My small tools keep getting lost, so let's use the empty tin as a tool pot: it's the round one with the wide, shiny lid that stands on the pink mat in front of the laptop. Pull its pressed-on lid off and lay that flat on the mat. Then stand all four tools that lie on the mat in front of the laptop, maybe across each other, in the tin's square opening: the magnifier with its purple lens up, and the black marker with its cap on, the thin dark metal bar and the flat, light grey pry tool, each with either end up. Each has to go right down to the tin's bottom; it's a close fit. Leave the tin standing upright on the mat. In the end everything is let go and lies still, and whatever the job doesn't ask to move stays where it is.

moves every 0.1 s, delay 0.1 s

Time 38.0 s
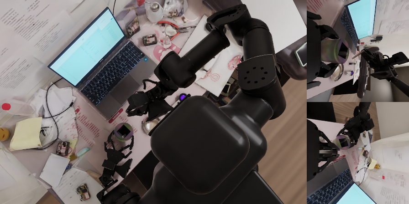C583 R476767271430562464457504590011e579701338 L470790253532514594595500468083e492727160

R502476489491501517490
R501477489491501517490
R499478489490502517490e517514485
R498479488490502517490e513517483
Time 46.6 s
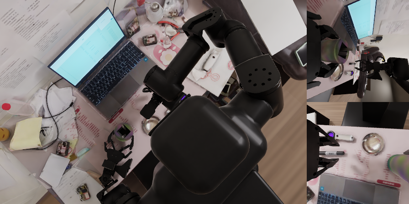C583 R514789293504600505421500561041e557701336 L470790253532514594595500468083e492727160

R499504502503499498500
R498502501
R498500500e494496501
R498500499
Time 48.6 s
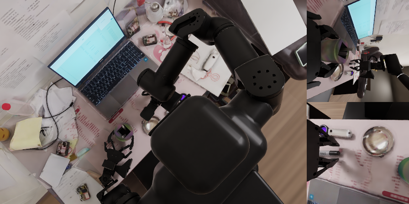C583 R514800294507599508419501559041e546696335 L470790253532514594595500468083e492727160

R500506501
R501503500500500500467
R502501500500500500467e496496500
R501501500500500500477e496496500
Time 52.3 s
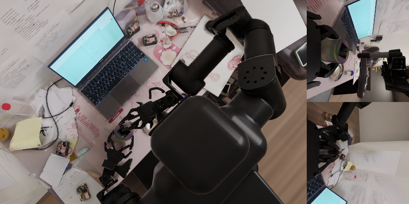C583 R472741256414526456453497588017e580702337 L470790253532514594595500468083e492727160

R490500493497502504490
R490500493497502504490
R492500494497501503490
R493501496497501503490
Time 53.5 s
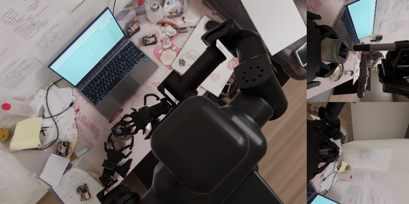C583 R464741251410513457457501590017e575710330 L470790253532514594595500468083e492727160

R500502500
R500505500
R500514500
R500522499
R501529499
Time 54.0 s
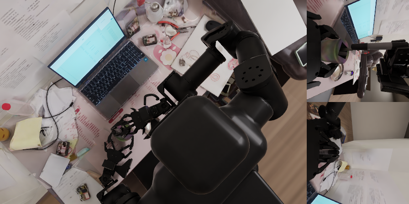C583 R464744251410512458458501591017e574712329 L470790253532514594595500468083e492727160

R502531499
R502532499
R502531498
R501520498
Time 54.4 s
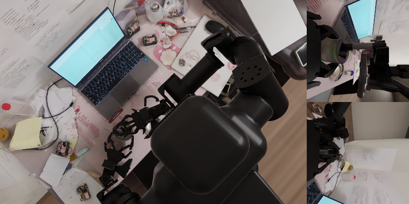C583 R464754251410512458458501591017e574715325 L470790253532514594595500468083e492727160

R501517499e503508490
R501516499e503509489
R501518500
R501511500
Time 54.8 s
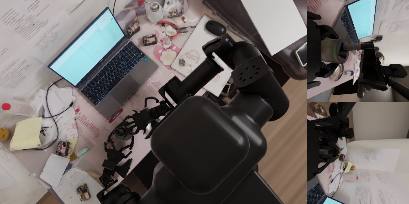C583 R464762251410512458457501590017e574719321 L470790253532514594595500468083e492727160

R500508500
R500508500
R500509499
R500508499
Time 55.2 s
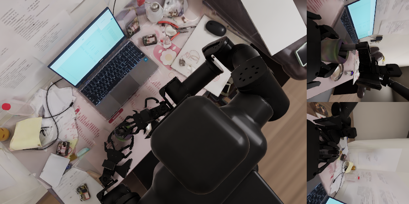C583 R464766251410512458457501591017e573720319 L470790253532514594595500468083e492727160

R500507499
R501507500
R501507500
R500505500500499500516
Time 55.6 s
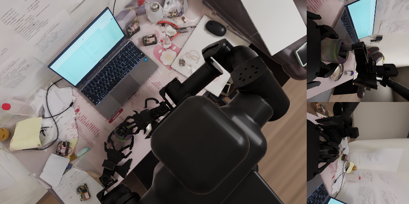C583 R464769251410512458458501591017e573721317 L470790253532514594595500468083e492727160

R500502499500499500516
R500500500500500500513
hold
hold
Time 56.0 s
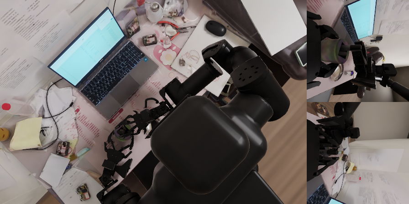C583 R464770251411512457457501590031e573721317 L470790253532514594595500468083e492727160

hold
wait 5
R504499502
R508497504
R520497510502499498500
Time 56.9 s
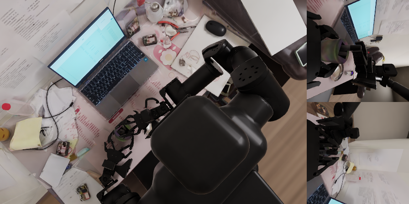C583 R465769251410512457457501590032e574721318 L470790253532514594595500468083e492727160

R530497515504497496500
R524498513503497496500
R524499513503497496506
R529501514504496494506
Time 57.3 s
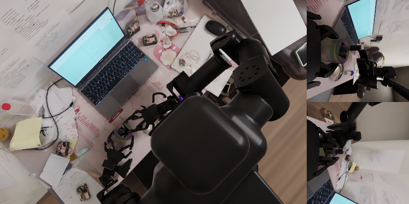C583 R474768256412518455454500589033e581715324 L470790253532514594595500468083e492727160

R533504519505495493500
R532502519505495494507e528478514
R532503519505496493506e528479511
R532504519505497493505
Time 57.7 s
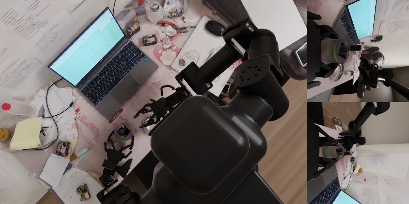C583 R487770262418529451448498586040e590707331 L470790253532514594595500468083e492727160

R532505518505496494507
R533506518505496494506
R533507519505496493500
R532507518505495493507
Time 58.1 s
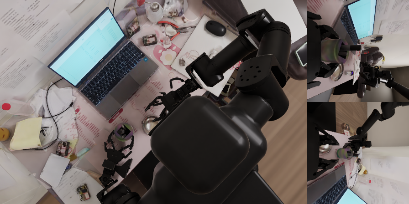C583 R500772269424540449444498583048e599698334 L470790253532514594595500468083e492727160

R532508519505496493507
R532508519505496493505
R532509519505496493507
R531509519506496493506
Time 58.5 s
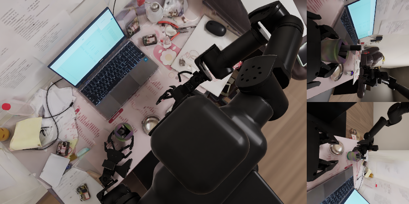C583 R513775276431550448438498579055e606690336 L470790253532514594595500468083e492727160

R532510519505496493500
R531511518505496494507e516486497
R531513518505496494506
R528513517505497493505
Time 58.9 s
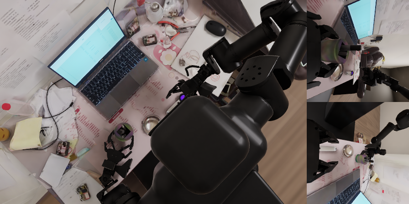C583 R525779283440560447433498574063e611684336 L470790253532514594595500468083e492727160

R519509512503498495500
R513510509502498497505
R512512508502498497505
R512513507503498497500
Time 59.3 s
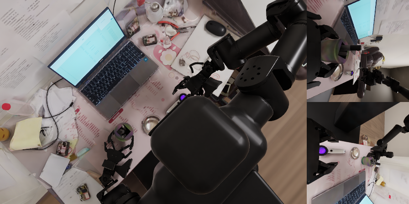C583 R532783288445566448431499572068e614681336 L470790253532514594595500468083e492727160

R510510505502498497500
R508509504
R506507503501499498500
R506506502
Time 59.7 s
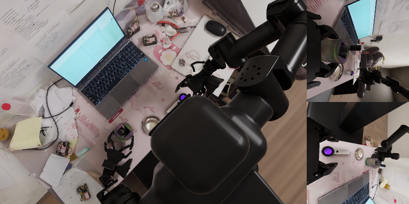C583 R535787290448569449429499571070e614681335 L470790253532514594595500468083e492727160

R506506502501499499500
R506506502
R505505501500499498500
R503504500
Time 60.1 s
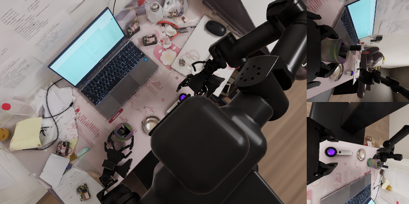C583 R537789291450570449429500570070e614682335 L470790253532514594595500468083e492727160

R501502500
hold
hold
R500506500
R500511500
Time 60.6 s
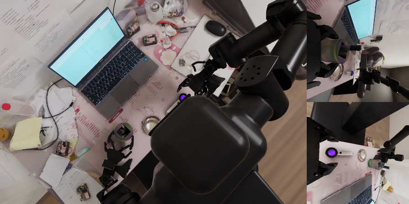C583 R538790291451571449428500570070e613682335 L470790253532514594595500468083e492727160

R500515499
R501516499500501500500
R501515499
R502509499
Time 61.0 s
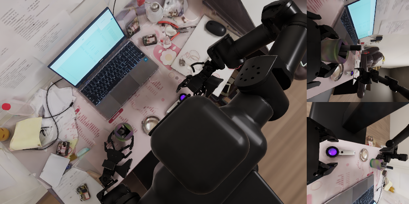C583 R537795291450571450429500570070e611686335 L470790253532514594595500468083e492727160

R501507499
R501507499
R501508499
R501506499
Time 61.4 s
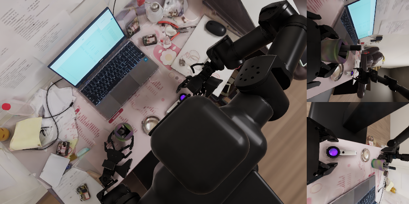C583 R538798291450571450429500570070e610688335 L470790253532514594595500468083e492727160

R501506499
R501507499
R501506499
R501503499500500500461
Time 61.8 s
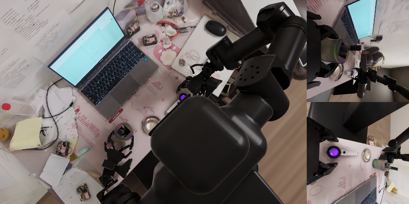C583 R538800291450571450429500570070e609690335 L470790253532514594595500468083e492727160

R500501499500500500461
R501500499500500500471
R501501499500500500489
R501501500500500500489
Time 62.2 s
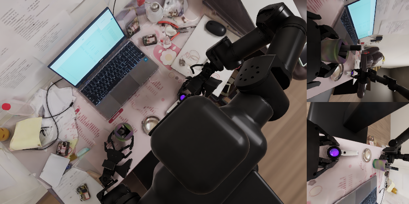C583 R538801291450571450429500570044e609690335 L470790253532514594595500468083e492727160

R501500500500500500489
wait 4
R500495500
R499491500
R493482500506494503490
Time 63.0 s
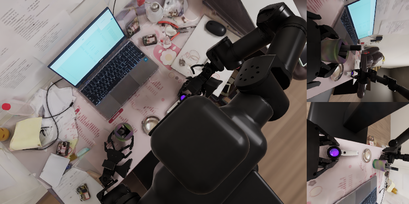C583 R538800291450571450429500570044e609689335 L470790253532514594595500468083e492727160

R488476501511488506490
R482473500513487508490
R480475501514487507490
R478475499513486507490
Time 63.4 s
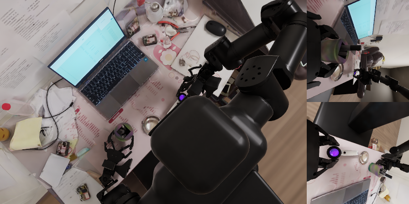C583 R535793290454575454419486557044e611684336 L470790253532514594595500468083e492727160

R477476498513486508490
R477478498513487508490
R478478497513487507490
R477478496513486507490
